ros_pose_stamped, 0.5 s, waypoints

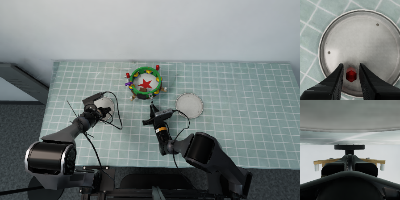R 336 43 35, 92 31 -25, -32 95 0, 8. L 299 324 25, 35 19 -92, 47 -88 0, 24. Camera 36 50 851, 39 1 -92, 2 -100 0
right_pose: {position: {x: 0.3361, y: 0.0429, z: 0.0352}, orientation: {x: -0.128, y: 0.780, z: 0.101, w: 0.604}}
right_gripper: {position: 0.0084}
left_pose: {position: {x: 0.2986, y: 0.3238, z: 0.0249}, orientation: {x: -0.951, y: -0.236, z: -0.194, w: 0.050}}
left_gripper: {position: 0.0245}

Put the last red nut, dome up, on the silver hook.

right_pose: {position: {x: 0.3360, y: 0.0429, z: 0.0353}, orientation: {x: -0.128, y: 0.780, z: 0.101, w: 0.604}}
right_gripper: {position: 0.0000}
left_pose: {position: {x: 0.2982, y: 0.3236, z: 0.0245}, orientation: {x: -0.951, y: -0.235, z: -0.193, w: 0.050}}
left_gripper: {position: 0.0000}
